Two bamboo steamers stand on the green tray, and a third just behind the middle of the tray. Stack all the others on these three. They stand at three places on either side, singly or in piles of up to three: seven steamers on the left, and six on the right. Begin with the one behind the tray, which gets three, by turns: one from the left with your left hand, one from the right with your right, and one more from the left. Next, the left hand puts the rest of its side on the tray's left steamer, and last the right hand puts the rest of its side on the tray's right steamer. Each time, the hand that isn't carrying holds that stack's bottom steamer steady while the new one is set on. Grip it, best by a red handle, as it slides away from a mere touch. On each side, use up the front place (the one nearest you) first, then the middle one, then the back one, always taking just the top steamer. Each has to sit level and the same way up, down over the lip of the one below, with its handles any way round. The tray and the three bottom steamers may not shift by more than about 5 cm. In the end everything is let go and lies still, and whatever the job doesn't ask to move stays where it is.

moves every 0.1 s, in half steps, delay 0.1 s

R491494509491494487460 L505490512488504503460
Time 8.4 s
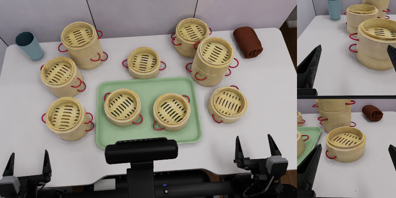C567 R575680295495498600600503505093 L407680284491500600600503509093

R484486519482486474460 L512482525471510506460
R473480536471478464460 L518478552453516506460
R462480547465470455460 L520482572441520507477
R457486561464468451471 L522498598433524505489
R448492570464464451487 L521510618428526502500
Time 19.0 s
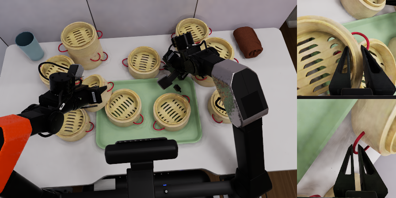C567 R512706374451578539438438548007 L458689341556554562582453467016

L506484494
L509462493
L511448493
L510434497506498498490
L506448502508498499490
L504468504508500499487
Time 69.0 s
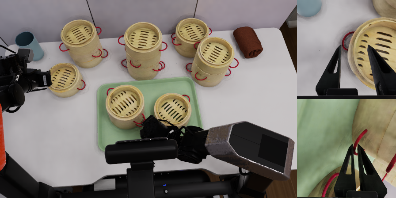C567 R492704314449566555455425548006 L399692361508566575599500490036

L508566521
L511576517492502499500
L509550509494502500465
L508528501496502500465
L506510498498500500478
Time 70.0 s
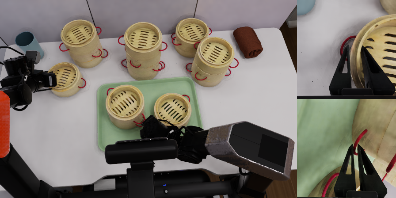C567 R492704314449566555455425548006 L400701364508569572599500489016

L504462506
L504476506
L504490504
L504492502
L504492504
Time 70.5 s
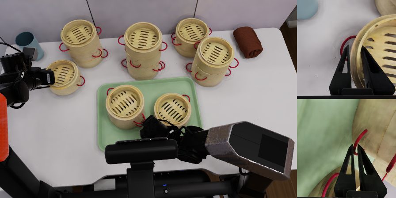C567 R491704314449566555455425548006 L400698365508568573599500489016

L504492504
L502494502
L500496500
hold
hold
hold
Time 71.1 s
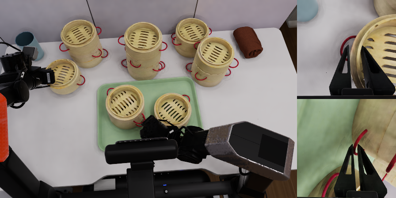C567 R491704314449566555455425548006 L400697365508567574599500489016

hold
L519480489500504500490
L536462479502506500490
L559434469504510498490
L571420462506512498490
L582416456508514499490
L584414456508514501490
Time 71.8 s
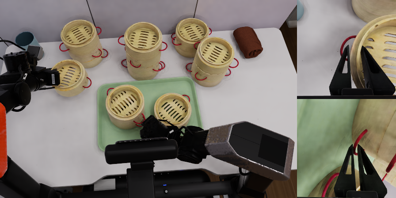C567 R491704314449566555455425548006 L414685357514566574598499482016

L588422455508514501490
L592428455508516499490
L598440452508516499490
L600448452508516499490
L606462450506518498490
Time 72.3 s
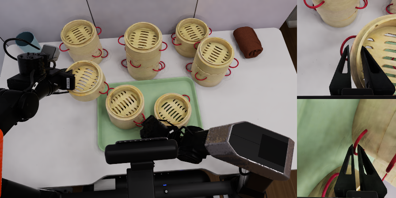C567 R491704314449566555455425548006 L435671347522563575596500472016

L606474448506520498490
L608490448506520498490
L606504448504518498490
L590516455502516498490
L573520464502514500490
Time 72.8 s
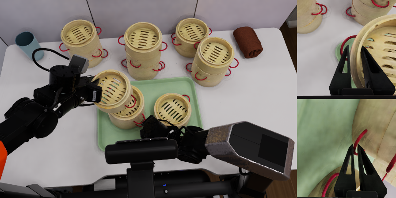C567 R491704314448566555455425548006 L459668336533558574591500460016

L540530481500508500490
L517538493
L502538502
L502532504
L501522510496500504490
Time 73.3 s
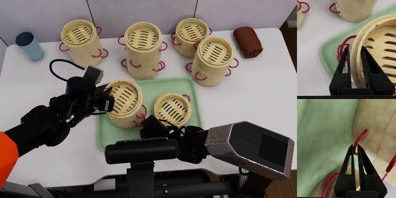C567 R491704314448566555455425548006 L464674333536558573590500456016

L503516514494500504490
L505512516492498505490
L505514516489498507490
L501516508487500507490
L498516502490500505490
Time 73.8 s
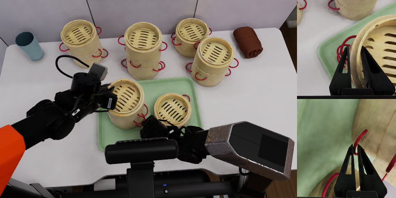C567 R492704314449566555455425548006 L466677335533564569590500456016

L496512500494498504490
L496508500
L496506500
L498506502
L498506502
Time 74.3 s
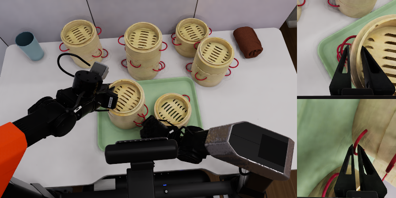C567 R492704314449566555455425548006 L465677335533565568590500457016

L498506500
L498506500
L498504502
hold
hold
L498504500
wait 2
L498498500500500500522
L500496500500500500522
L496472494500500500517
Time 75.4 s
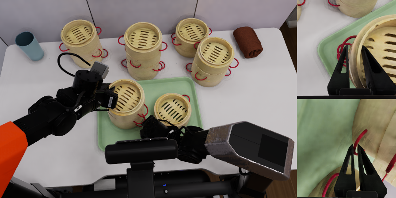C567 R492704314449566555455425548006 L465677336532566568590500457033

L495448484
L489432491
L486424501504498496500
L463446539506486496500
L442468578508478497500
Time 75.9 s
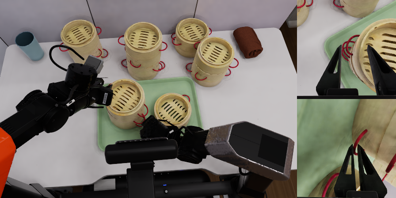C567 R492704314449566555455425548006 L461667336529567569592500460035

L424488602506472496500
L421498612504472498500
L419502616504470498500
L419504614504470498500
L417508612504472498500
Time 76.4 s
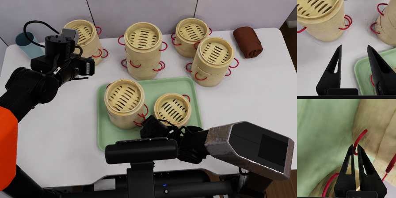C567 R492704314449566555455425548006 L443665359514563576598501481035

L417510612504472498500
L417516610504470498500
L417520608504472500500
L433522587502478500500
L446520570500482498500
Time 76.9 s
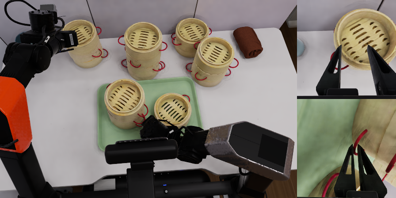C567 R492704314449566555455425548006 L423666384496560580600500505035

L475512538500490498500
L493502517
L504498502
L506490498
L504488498
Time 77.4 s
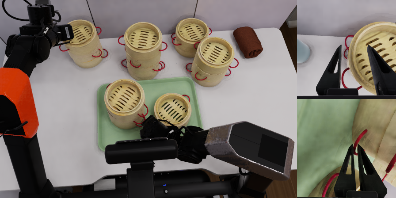C567 R492704314449566555455425548006 L418670391491561579599500512035

L504488498
L504490498
L504494500
L502496500
hold
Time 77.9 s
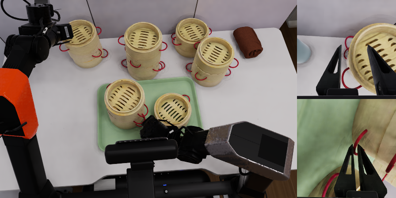C567 R492704314449566555455425548006 L418668391491560580599500512035

hold
L501524510
L501548518
L498566520
L496574520494502502500
L499548512496502502465
L496524506498500502465
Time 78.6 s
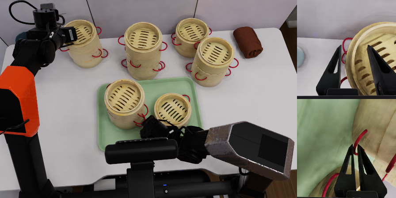C567 R491704314449566555455425548006 L419678395491559580599499511022

L496510502498500502479
L496508500498500500485
L496490498498500500485
L496472498498500500485
L498460502
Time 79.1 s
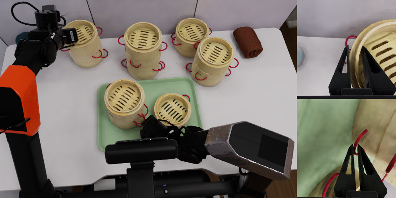C567 R491704314449566555455425548006 L418678395491561578599500511017

L498456506
L498470506
L498486504
L498496502
L498496502
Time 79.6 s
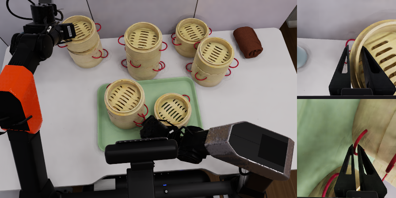C567 R491704314449566555455425548006 L418673395491561579599500511016

L498496502
L498494502
L498494502
L498496502
hold
hold
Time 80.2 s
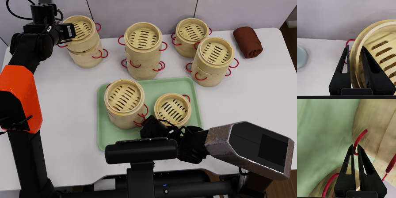C567 R491704314449566555455425548006 L418673395491560579599500511016

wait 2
L516488479502508500490
L533478459502514500490
L552462430504522500490
L569444415506528498490
L574440406506530498490
L572440405508530499490
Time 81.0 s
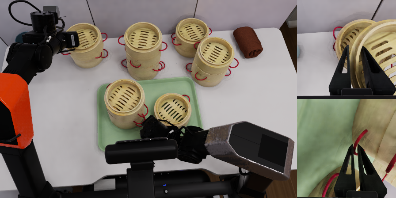C567 R491704314449566555455425548006 L429667381505560580600500494016

L570444405508530497490
L572450403506530496490
L572456403508530499490
L574460404508530499490
L576470402506532498490
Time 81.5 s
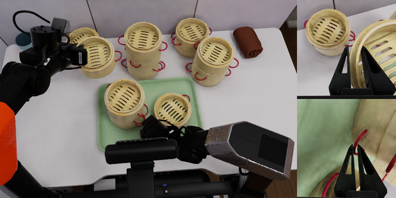C567 R491704314449566555455425548006 L445658360525556579595499470016

L578476404506534498490
L582488406506534498490
L582498408506534498490
L570508423504530498490
L557512438502524498490
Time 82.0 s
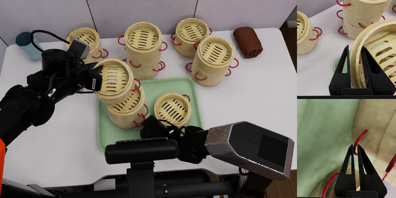C567 R491704314449566555455425548006 L463657340546552572584500446016

L533522466502514500490
L517532485502506500490
L506534496
L506530498
L510520505496502504490
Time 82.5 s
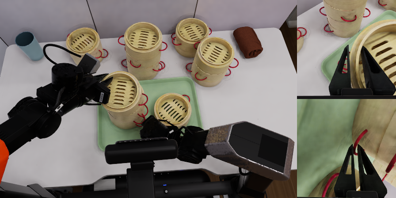C567 R491704314449566555455425548006 L467662336550551570581500442016

L511516509494502506490
L513514511492500505490
L513516511489500507490
L508518503487500509490
L504518498489500509490
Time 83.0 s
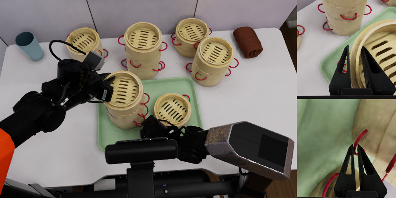C567 R491704314449566555455425548006 L468664338548557567581500441016

L502514496494502506490
L502512496
L502510496
L502510496
L502510496
L502510496
L500510498
L502508498
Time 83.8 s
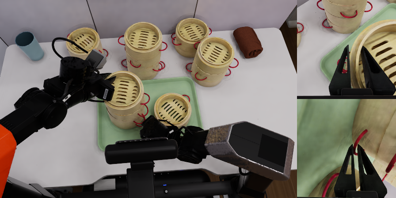C567 R491704314449566555455425548006 L468664338548558566581500441016

L502506498
L500506498
L500506498
L500506498
L500506498
L500504498
L500504498
L500502498498500502521
L500498498498500502521
L496472496500498500517
L493446489
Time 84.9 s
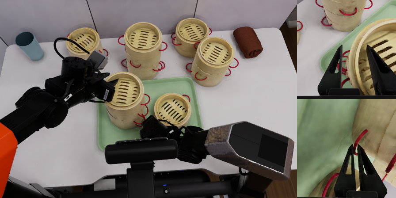C567 R491704314449566555455425548006 L468665337547561564581500441035

L485430493
L482416503507496492500
L459436539506486494500
L436462575506476496500
L420494598502470498500
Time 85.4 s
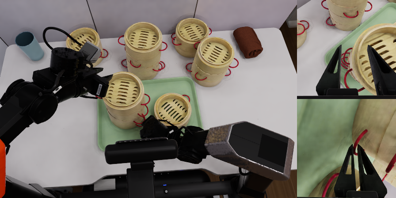C567 R491704314449566555455425548006 L462655341543562566584500446036

L415516606498470498500
L413526607500470498500
L413534607500470500500
L416540604500470500500
L418542604500472500500
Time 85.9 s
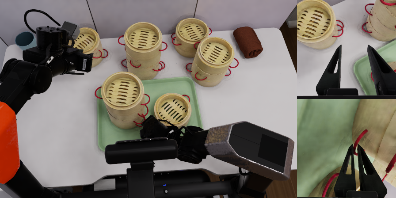C567 R491704314449566555455425548006 L444664363527565571594500465036

L416546602500472500500
L414548601500470500500
L414548598500470500500
L414546596500472500500
L426536578502476500500
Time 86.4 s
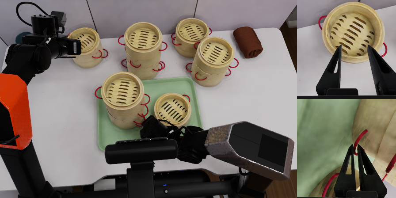C567 R491704314449566555455425548006 L426677385511567573599500485036

L439528563502480500500
L463510535502488498500
L480492519504494498500
L487480509506496498500
L489474507508496499500
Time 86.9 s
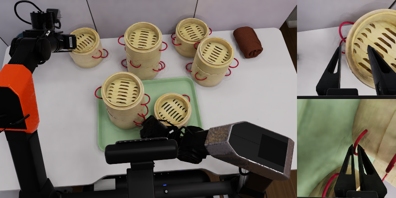C567 R491704314449566555455425548006 L420684392505569572600501492036

L489474507508496499500
L489474507508496499500
L492480505506498498500
L494486504
L496492502
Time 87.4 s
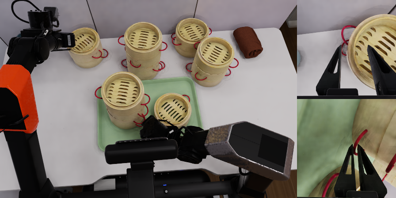C567 R491704314449566555455425548006 L418681392505567574600500493036

hold
hold
hold
L503522510
L506546521
L506566523
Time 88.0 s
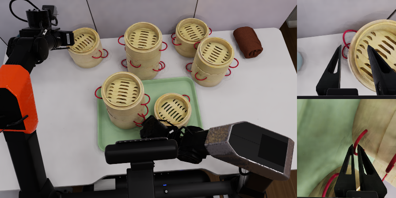C567 R491704314449566555455425548006 L418681395505564577600500494036

L508582521494500502500
L507558513494500502465
L504532502494500500465
L504514498496500500479
L504506498498500500486
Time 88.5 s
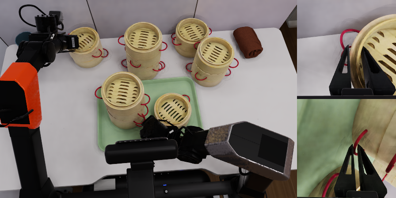C567 R491704314449566555455425548006 L419691398505566575600500494016

L504488498500500500486
L504472498500500500486
L504462500
L504456504
L504470504
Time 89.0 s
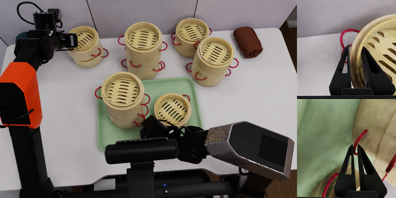C567 R491704314449566555455425548006 L418686397504567574600500494016

L504488502
L506500500
L506502500
L504498500
L504498500
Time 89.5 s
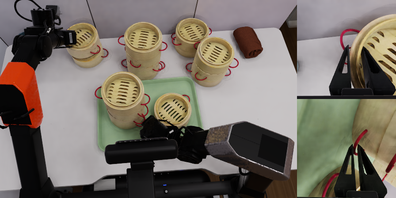C567 R491704314449566555455425548006 L418685397504567574600500494016

L504500500
hold
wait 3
L511478483500504500490
L525458464500506500490
L538426445504510500490
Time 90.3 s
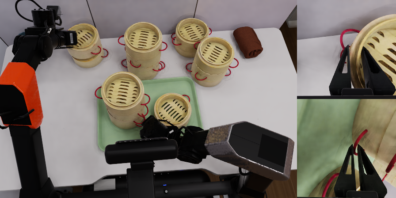C567 R491704314449566555455425548006 L421684395505568573600500493016

L545404433506512498490
L546394425508512499490
L546394423508512499490
L546400421506514498490
L547406419506514498490
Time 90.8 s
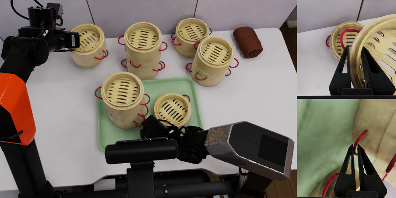C567 R491704314449566555455425548006 L432664378513566574599499483016

L549410420508514499490
L553412416508516499490
L557424410508516499490
L560432406508516499490
L564450401506518498490
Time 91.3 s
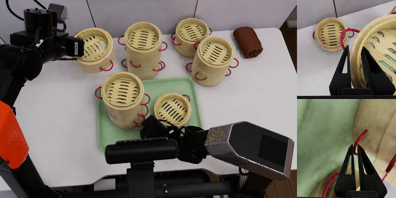C567 R491704314449566555455425548006 L445647359522563575596500471016

L568464399506520496490
L570486399506518496490
L572498401506518498490
L561508415504516498490
L550510432504514498490
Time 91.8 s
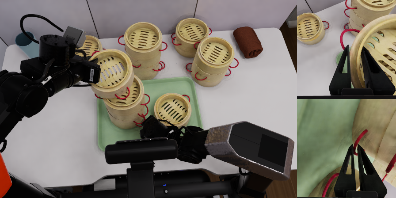C567 R491704314449566555455425548006 L461645338533560573591500459016

L525520464504506498490
L511528485
L500528500
L500522502
L502514506496500502490
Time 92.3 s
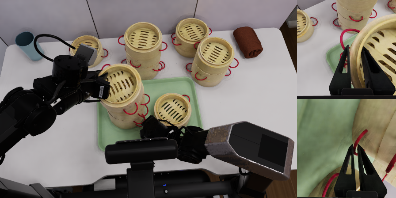C567 R491704314449566555455425548006 L465652333535559573590500456016

L503508510494500504490
L507508515492500503490
L507510519490500505490
L501514510490500505490
L498514504490500505490
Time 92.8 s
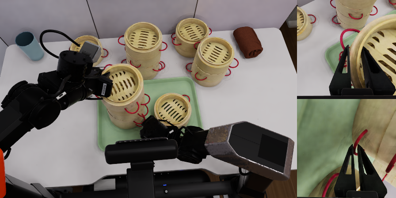C567 R491704314449566555455425548006 L466653335534563569590500456016

L496512500492500503490
L496506502
L496504502
L496504502
L496504502
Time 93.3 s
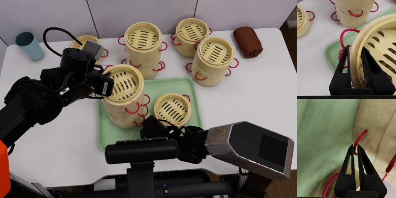C567 R491704314449566555455425548006 L466654335533566567590500456016

L496504502
hold
hold
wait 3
L500498500500500502522
L500494500500500502522
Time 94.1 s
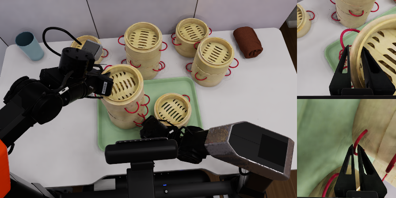C567 R491704314449566555455425548006 L465654335533566567590500456017

L498472494500500500517
L497452488
L493438491
L492434495504498498500
L473464534502494498500
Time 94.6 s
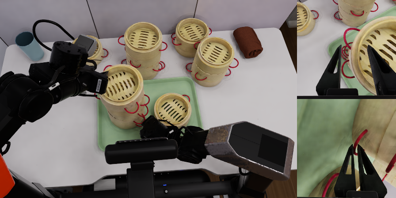C567 R491704314449566555455425548006 L462643333532567567590500457036

L454498571502488498500
L436538595500484500500
L436558599498484502500
L434574595498486502500
L436582593498486502500
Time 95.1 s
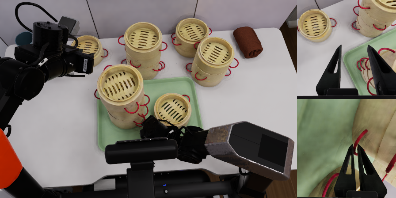C567 R491704314449566555455425548006 L449649352526565571594500466036

L439590587496488502500
L441592586498488500500
L443596584498488500500
L443600582496490502500
L443600582496490502500
